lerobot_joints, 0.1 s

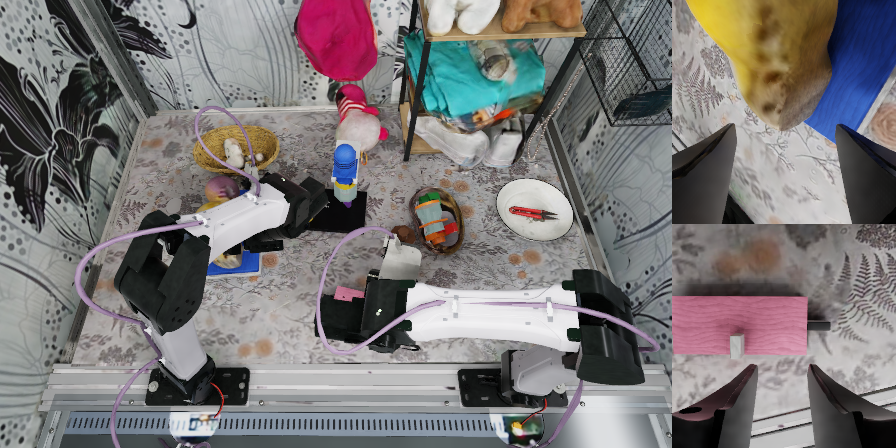R joints 80 90 69 -71 40 96, 127 -63 116, 63 -15 -76, -25 -97 -1, 34. L joints -36 104 73 -71 -45 -56, 270 237 91, 30 68 -67, 37 -73 -58, 66. Camera -117 6 852, 50 3 -86, 1 -100 -3
{"right_j1.pos": 79.7, "right_j2.pos": 89.9, "right_j3.pos": 68.6, "right_j4.pos": -71.3, "right_j5.pos": 40.3, "right_j6.pos": 95.7, "right_grip.pos": 38, "left_j1.pos": -36.4, "left_j2.pos": 104.3, "left_j3.pos": 72.9, "left_j4.pos": -70.7, "left_j5.pos": -45.4, "left_j6.pos": -55.9, "left_grip.pos": 73}

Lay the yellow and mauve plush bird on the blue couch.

{"right_j1.pos": 79.7, "right_j2.pos": 89.9, "right_j3.pos": 68.6, "right_j4.pos": -71.3, "right_j5.pos": 40.3, "right_j6.pos": 95.7, "right_grip.pos": 38, "left_j1.pos": -38.5, "left_j2.pos": 103.4, "left_j3.pos": 83.9, "left_j4.pos": -86.4, "left_j5.pos": -43.5, "left_j6.pos": -60.6, "left_grip.pos": 73}
